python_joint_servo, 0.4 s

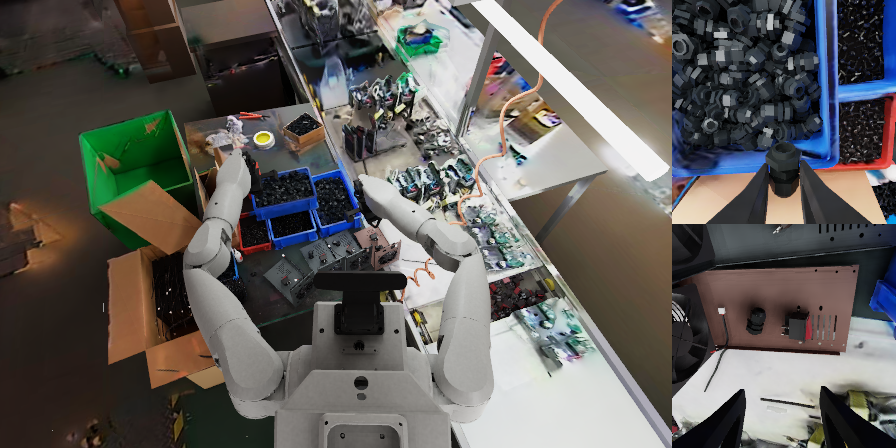R joints -73 -16 92 52 14 -15 87, 708 -75 143, -11 -20 -97, 91 38 -18, 49. L joints 73 35 -76 -39 -4 10 76, 799 391 214, 8 -10 -99, -99 -16 -7, 21. Camera -175 23 1475, 55 3 -84, 3 -100 -2
right.servo_j([-1.278, -0.282, 1.597, 0.909, 0.245, -0.259, 1.516])
right.gripper.move(0.049)
left.servo_j([1.279, 0.619, -1.330, -0.676, -0.073, 0.169, 1.335])
left.gripper.move(0.021)

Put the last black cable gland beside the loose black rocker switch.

right.gripper.move(0.050)
left.servo_j([1.265, 0.659, -1.329, -0.761, -0.072, 0.208, 1.342])
left.gripper.move(0.000)
